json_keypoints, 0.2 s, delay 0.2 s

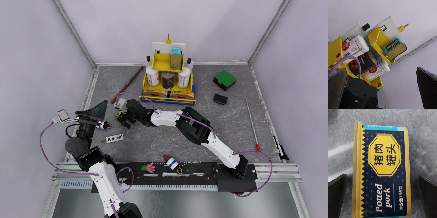R 305 278 19, 32 80 -50, 93 -37 0, 82. L 227 297 300, 94 -16 29, -33 -44 83, 81. Camera -108 16 857, 49 3 -87, 1 -100 -3
{"right": {"points": [267.1, 181.4, 79.2, 257.6, 296.6, 18.7, 352.8, 259.0, 18.8]}, "left": {"points": [113.3, 315.6, 265.4, 210.0, 274.2, 342.0, 243.2, 319.0, 258.0]}}

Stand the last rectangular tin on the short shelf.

{"right": {"points": [266.6, 180.7, 85.6, 281.0, 287.2, 26.6, 327.9, 269.0, 26.6]}, "left": {"points": [113.2, 315.4, 265.4, 210.2, 274.3, 341.7, 243.0, 318.8, 258.1]}}
